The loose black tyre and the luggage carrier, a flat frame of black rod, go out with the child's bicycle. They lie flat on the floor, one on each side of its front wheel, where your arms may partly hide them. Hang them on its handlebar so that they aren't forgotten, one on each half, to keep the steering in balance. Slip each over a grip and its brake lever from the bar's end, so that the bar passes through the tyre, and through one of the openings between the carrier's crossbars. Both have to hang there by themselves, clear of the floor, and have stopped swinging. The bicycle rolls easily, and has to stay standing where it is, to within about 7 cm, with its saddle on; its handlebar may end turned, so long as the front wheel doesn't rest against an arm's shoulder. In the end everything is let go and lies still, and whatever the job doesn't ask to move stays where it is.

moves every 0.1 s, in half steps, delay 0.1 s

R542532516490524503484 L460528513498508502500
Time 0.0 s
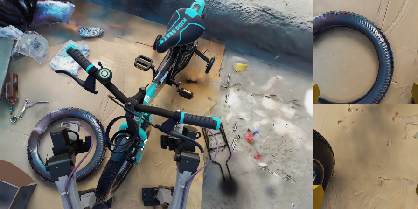C573 R555755283497589545600502503093 L444754281499588547600500502093

R582566533479546507484 L422556524496516501500
R619594546470566510491 L390582536497524504500
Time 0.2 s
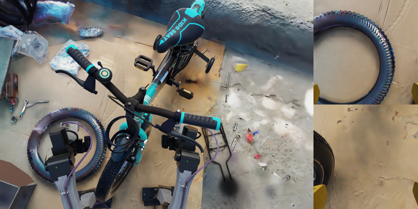C573 R557757284498590543600503499082 L441756281499589546600500503093

R634606552468576512500 L387588546501534504500
R633602548475576509500 L393582550511542506500
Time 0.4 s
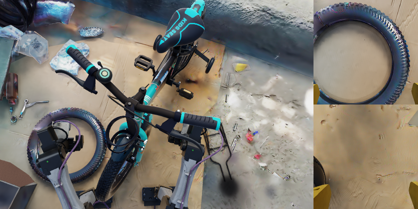C573 R567766288501594533598505482078 L430764282499591541600500502093

R633594546479578507500 L394574553517544508500
R633588544483578504500 L393576550521546509500
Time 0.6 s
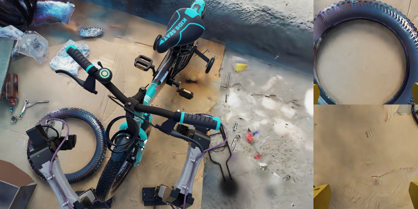C573 R577776291503597524593506463078 L420772285502591541600500496093

R637586546486578500500 L393580550523546511500
R637586544490576499500 L393582548526546514500
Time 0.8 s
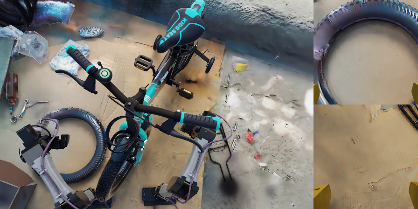C573 R587785294504599516584505446078 L411779287504590543599501488093

R638588542492576497500 L393584546528546514500
R636592540492578497500 L391584546530544516500
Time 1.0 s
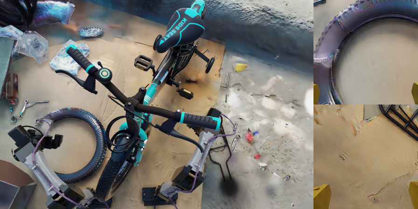C573 R597793298506599511572503431078 L402786289506589545598504480093

R636596538495578495500 L391584546532544518500
R635600534497578494500 L389582546536542519500
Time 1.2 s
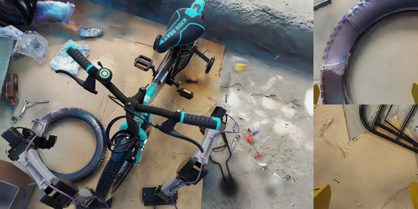C573 R607801302507599507558502419078 L393795291507587548596507472093

R634602528497578492500 L385574545540540521500
R595566514499556494500 L418536540534532519500
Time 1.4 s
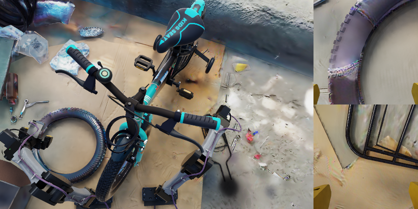C573 R617810305509599505543500410078 L385804293510585552593511465093

R554530503499536494500 L455502532526524516500
R521500495499518496500 L488478529521518511500
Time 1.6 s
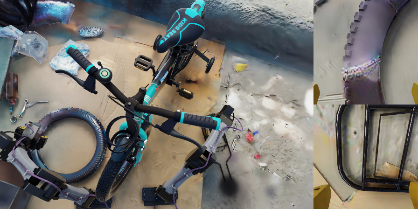C573 R624817307511599504530500405078 L377810294509583556591516461093

R512488498499510494500 L497472526517512506500
R510488497499508496500 L499478520514510502500
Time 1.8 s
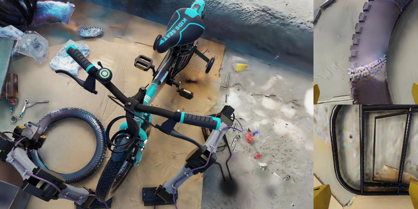C573 R625818307511599503526500403078 L376809295508581558589520459093

R509490495497506496500 L502480516512508502500
R509492495497504496500 L502484512508506499500
